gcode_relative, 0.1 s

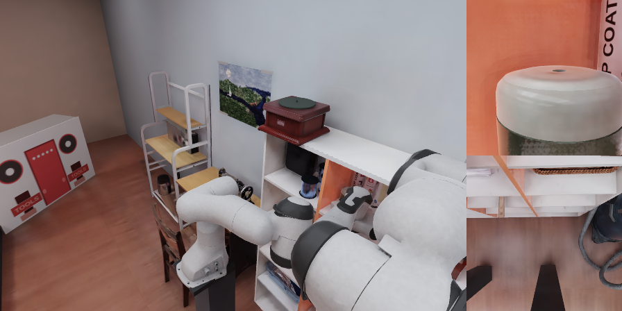R 331 -316 320, -1 2 -100, -2 -100 -2, 78. L 659 95 52, 62 75 -22, 77 -64 0, 78. Camera -411 -365 842, 54 70 -47, 79 -61 0

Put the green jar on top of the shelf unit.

T2 G91 G1 X3.4 Y3.6 Z0.1
